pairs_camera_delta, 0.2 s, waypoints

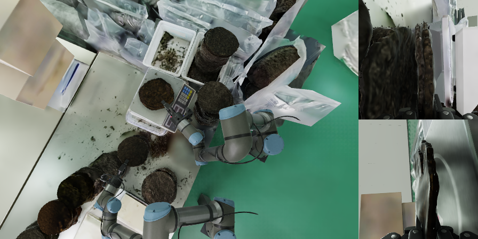R -95 -102 1236, -62 -71 33, 14 31 94, 13. L -351 285 1357, 38 -79 47, 19 -43 -88, 19. Camera 1415, 0 -17 -99

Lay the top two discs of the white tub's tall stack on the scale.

R: grip=-10 | L: rotation rx=+0.0 ry=+0.1 rz=+0.0 grip=-16
